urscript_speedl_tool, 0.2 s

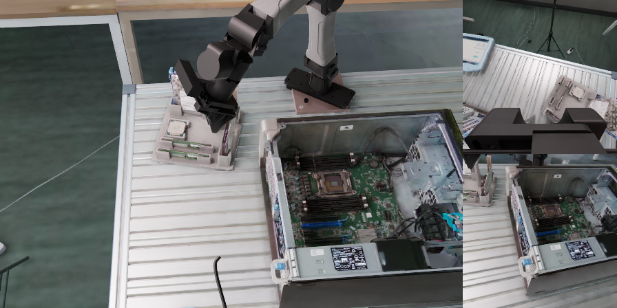R -39 920 764, -49 84 -24, -36 6 93, 23. Camera 1119, 0 80 59, 100 0 0

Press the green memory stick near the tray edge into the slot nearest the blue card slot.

speedl(in_tool([0.013, 0.038, 0.086, -0.24, -0.13, 0.30]), a=5)
rq_move(179)
